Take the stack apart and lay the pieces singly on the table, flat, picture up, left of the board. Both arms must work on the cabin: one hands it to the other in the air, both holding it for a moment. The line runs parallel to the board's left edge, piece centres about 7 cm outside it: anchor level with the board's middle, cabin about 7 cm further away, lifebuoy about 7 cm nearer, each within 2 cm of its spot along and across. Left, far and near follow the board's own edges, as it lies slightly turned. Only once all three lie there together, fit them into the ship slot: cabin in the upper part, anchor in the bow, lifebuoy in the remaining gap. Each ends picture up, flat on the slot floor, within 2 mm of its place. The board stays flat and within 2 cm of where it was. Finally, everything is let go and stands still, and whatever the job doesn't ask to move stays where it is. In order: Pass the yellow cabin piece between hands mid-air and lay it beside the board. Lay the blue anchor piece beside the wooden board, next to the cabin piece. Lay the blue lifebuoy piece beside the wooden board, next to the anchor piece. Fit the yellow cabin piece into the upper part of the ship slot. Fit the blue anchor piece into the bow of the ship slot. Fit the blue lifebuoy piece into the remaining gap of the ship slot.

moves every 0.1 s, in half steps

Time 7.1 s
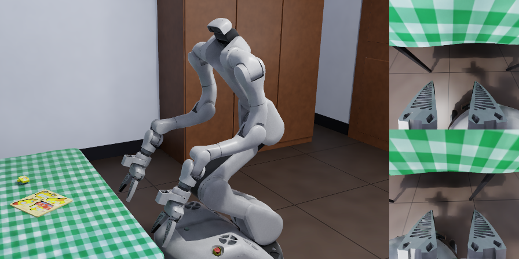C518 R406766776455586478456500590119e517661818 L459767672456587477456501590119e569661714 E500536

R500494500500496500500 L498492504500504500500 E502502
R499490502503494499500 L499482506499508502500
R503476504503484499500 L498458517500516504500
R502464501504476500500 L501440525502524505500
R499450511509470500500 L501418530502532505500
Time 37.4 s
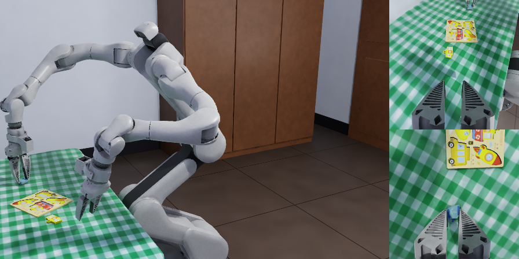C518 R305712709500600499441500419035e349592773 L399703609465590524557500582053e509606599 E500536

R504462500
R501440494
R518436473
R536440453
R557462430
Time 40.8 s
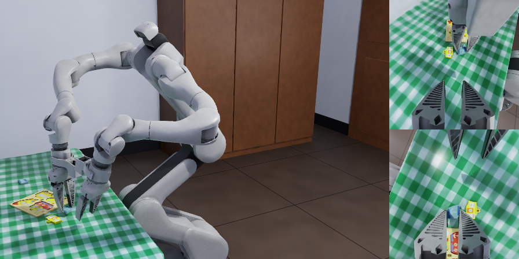C518 R374712639500600500443500418035e366602715 L399703609465590524557500582053e509606599 E500536

R502514501
R502514501
R502512501
R500510500
R500506500
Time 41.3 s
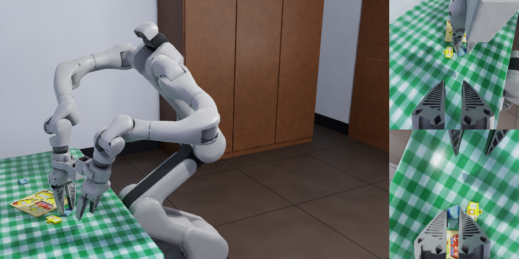C518 R374714639500600500443500418035e366603715 L399703609465590524557500582053e509606599 E500536

hold
R500500500500502500516
R500500500500502500516
R502500501500502500513
hold
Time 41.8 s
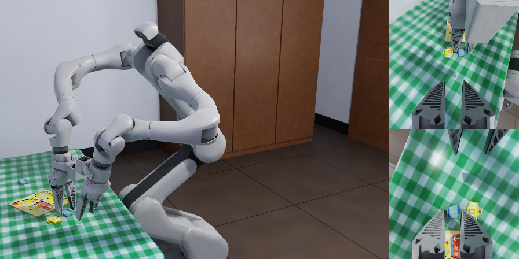C518 R374715639499600500442499418050e366603715 L399703609465590524557500582053e509606599 E500536

hold
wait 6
R500490500
R500480500
R492456503
R487436509
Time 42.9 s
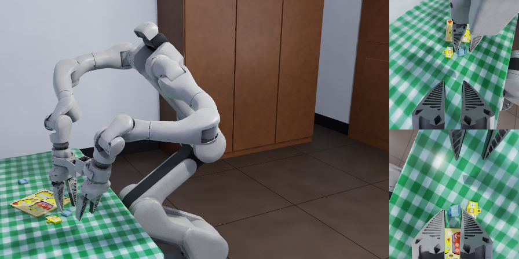C518 R375709639500600500442500419050e364600717 L399703609465590524557500582053e509606599 E500536

R461442530
R441456551500504500500
R422474573500508500500
R410486583500508500500
R400496594499508502500
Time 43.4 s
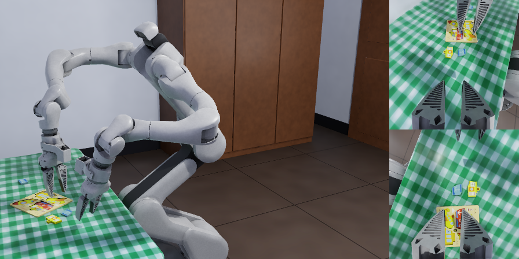C518 R360702655501600499439500421050e354593732 L399703609465590524557500582053e509606599 E500536

R396496598499508502500
R394494597501506503500
R394494597501508503500e479490601
R398494599500508500500e486494600
R402498603500508500500
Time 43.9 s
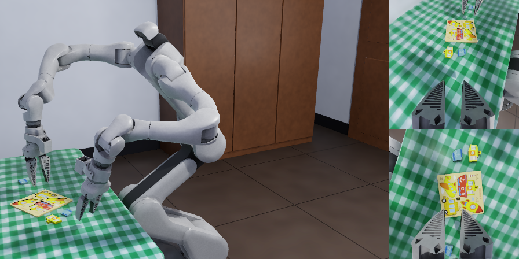C518 R335701678500600499434499425050e348589756 L399703609465590524557500582053e509606599 E500536

R400496604500508500500
R400492600500508500500
R405494594502508501500
R414496589502506501500
R428506574500506500500
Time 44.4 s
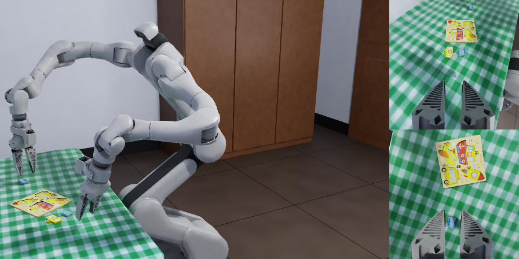C518 R313701700500600498430499429050e348588772 L399703609465590524557500582053e509606599 E500536

R440516562500506500500
R463534544
R480548532
R493542519
R499530511
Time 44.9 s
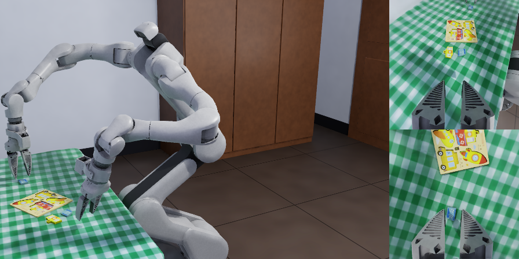C518 R306707707500600498428499431050e349591775 L399703609465590524557500582053e509606599 E500536

R501516507
R501508507
R499506506
R499506506
R499504506
R499504506
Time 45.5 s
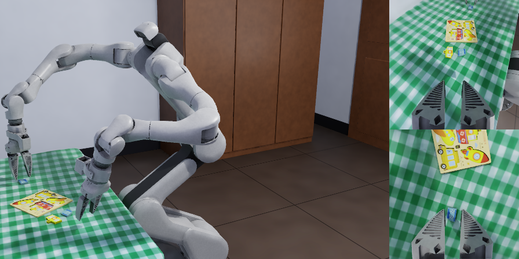C518 R306709708500600498428499431050e349592775 L399703609465590524557500582053e509606599 E500536

R498502504
hold
hold
R500502504502504501500
R499502506502506501500
R497504510500512500500
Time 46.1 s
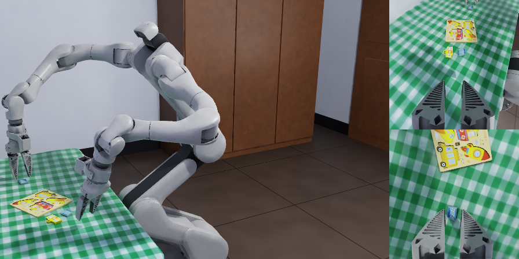C518 R306709709499600500426499433050e349592775 L399703609465590524557500582053e509606599 E500536

R496506513500518500500
R496508513500518500500
R496508507500514500500
R497510501500508500500
R499512497
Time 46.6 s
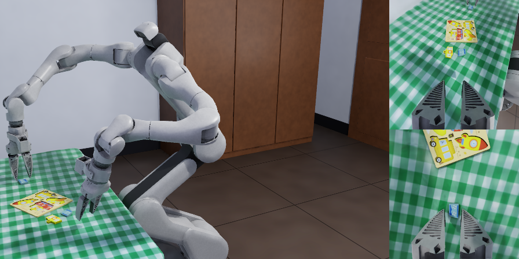C518 R305712712499600501420500440050e350593776 L399703609465590524557500582053e509606599 E500536

R501514494
R501516494
R501514494
R504512493
R502506492498502499468
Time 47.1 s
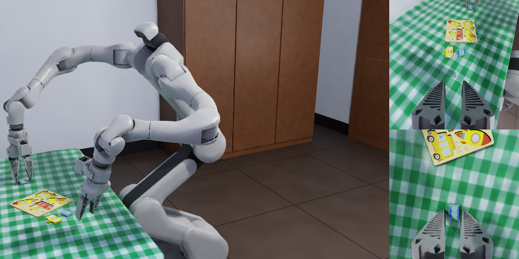C518 R305716712499600501419500441042e350595775 L399703609465590524557500582053e509606599 E500536

R502500492498502499468
R503498495498500499484
R503498495498500499490
R503498495498500499490
R503498495498500499490
R502498496
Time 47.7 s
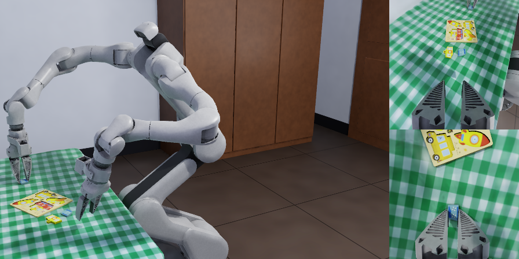C518 R305716712499600500419499441029e350596775 L399703609465590524557500582053e509606599 E500536

hold
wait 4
R500492500
R500482500
R499458497
R499440497
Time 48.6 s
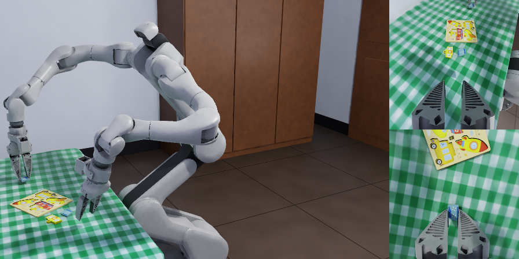C518 R306711711500600500420500441029e350593776 L399703609465590524557500582053e509606599 E500536

R521436479502498501490
R544442464502494501490
R567464446499490502490
R577484438499490502490
R590494431499488502490
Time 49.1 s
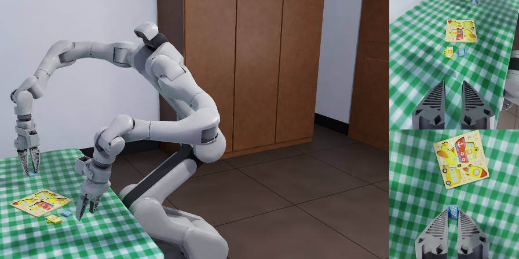C518 R321702700500600500423499436029e349588773 L399703609465590524557500582053e509606599 E500536

R597496425500486500490
R603500426502486501490
R603502426502486501490
R606502425502486501490
R606504425502486501490
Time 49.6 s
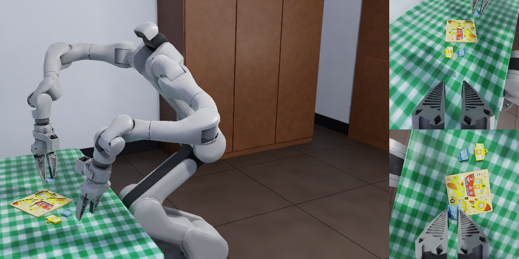C518 R347700680499600500431499427029e348589757 L399703609465590524557500582053e509606599 E500536

R608504426500486500490e512534417
R607504428500486500490e517534415
R607508432503486499490
R603504430503486499490
R590506435500488500490
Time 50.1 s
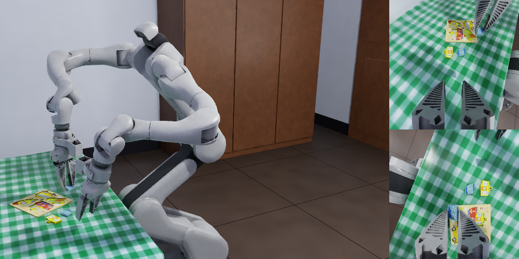C518 R372700662500600500440500420029e352595736 L399703609465590524557500582053e509606599 E500536

R584508443500488500490
R563522458502492501490
R548534466502494501490
R528544480
R513552491
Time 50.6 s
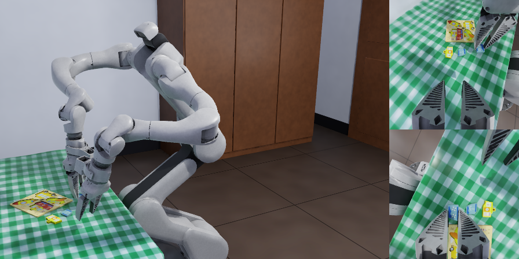C518 R385706653500600500444500417029e359601724 L399703609465590524557500582053e509606599 E500536

R505542498
R499528502e504504497
R496514503e499494497
R493504501
R491502500
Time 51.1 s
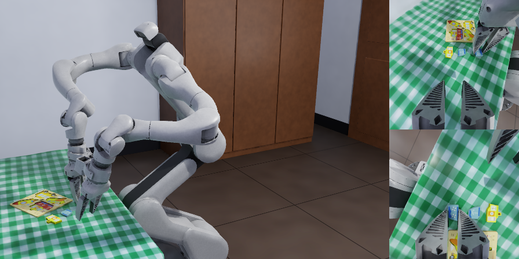C518 R386711652500600500445500417029e361603723 L399703609465590524557500582053e509606599 E500536

R493502501
R493502501
R495502502
R497502501
R497500501
hold
R496506503
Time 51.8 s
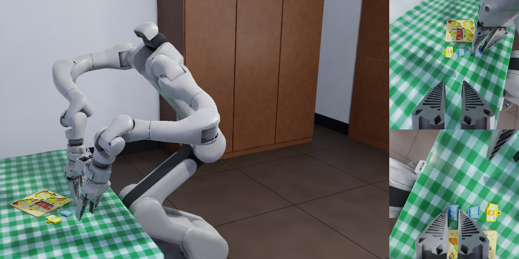C518 R385712653499600500445500417029e361603723 L399703609465590524557500582053e509606599 E500536

R496512505498502499490
R496514503
R501516503
R502514501
R502514501
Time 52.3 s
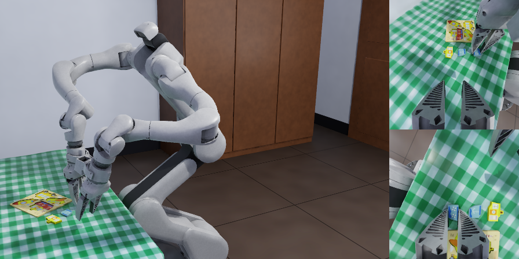C518 R384714653500600499444499417029e360604724 L399703609465590524557500582053e509606599 E500536

R503510499
R503506499e500494496
R503502499500500500515e499492497
R499498497499500502515
R499498497500500500512
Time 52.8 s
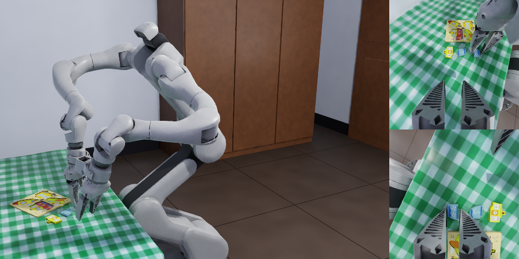C518 R384715653500600500444499417041e360604724 L399703609465590524557500582053e509606599 E500536

hold
hold
hold
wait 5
R501492498
R500482500
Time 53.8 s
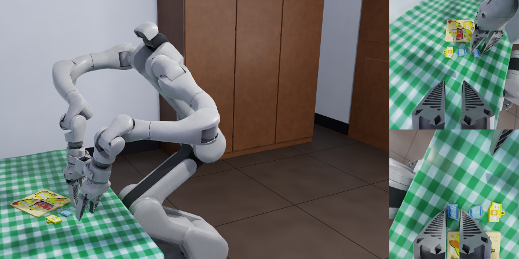C518 R384714653500600500444499417042e360603724 L399703609465590524557500582053e509606599 E500536

R496460503
R492442507
R461448516495504496507
R435464528491506491507
R408486542488508488511
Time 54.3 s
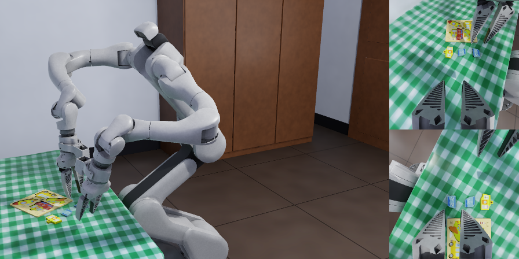C518 R378704656503600496443499418048e354596731 L399703609465590524557500582053e509606599 E500536

R397500547489510486509
R383510556490512484513 L491500505498500499500
R377512555487512485510 L483500507497500496500
R375512559486512484514 L458496513492500489500
R376514562486510482510 L437492516487498485500
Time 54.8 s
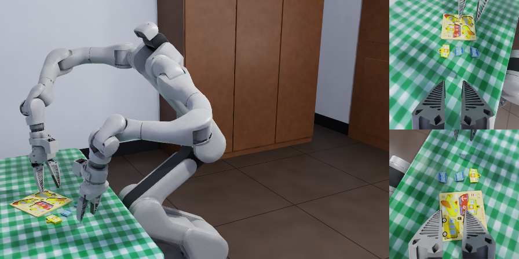C518 R348705668517597482437497423069e348596760 L398707615473593524557496582053e499606595 E500536

R383518561488510483513 L395472509479498483500
R391520558490510484509 L367466512479502483500e280456449
R438514536494508490505 L384460510479498488500e304408455
R451510527495506491507 L373458504473498482500e252344469
R444510528492506489507 L364458500466498474500e202308507
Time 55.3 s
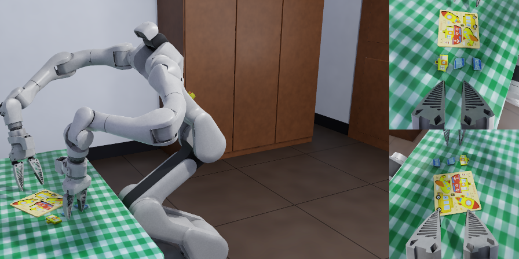C518 R326707678525593474432498427082e350601767 L384709625484597521556492582053e468601589 E500536

R441512529492506489507 L365462489460498469500e189310548
R455512524494504490505 L368464473451498467500e188314590
R473510514496504494500 L383472447452498476500e246340596
R487510509 L397480429457498488500e318374589
R496506503 L413478437470500501500e400418562
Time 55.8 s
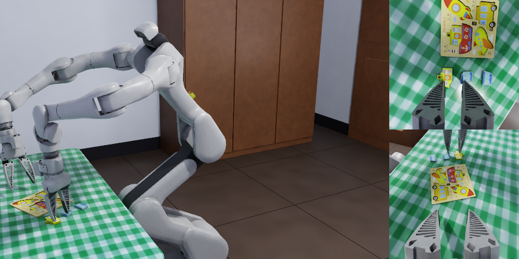C518 R316708683528591470429499429087e351606765 L371713627503600505554494584053e427582598 E500536

R503504499 L443484476489502508500
R506502496 L484498501
R505502498 L496502498e493492505
R505502498 Le493492505
R505502498 L492496498
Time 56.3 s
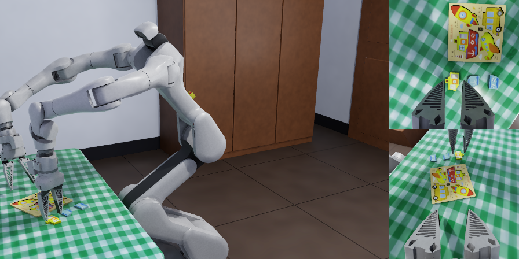C518 R316708683529591470429499429088e351606765 L365711625500600501555500583053e423578601 E500536

L494498499
L496498500
hold
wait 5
L499506497499500497500
L495510496499502497500
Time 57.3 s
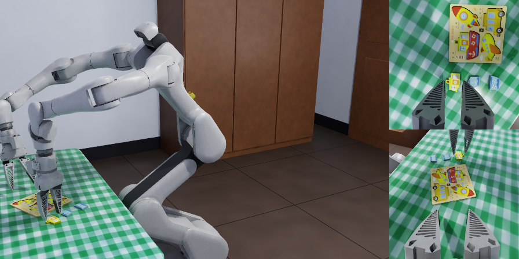C518 R317708683529591470429499429088e351607765 L364712624500600500555500583054e422577602 E500536

L495514496
L496516498e484484514
L501518498e483482516
L487504498
L492502498499502502495
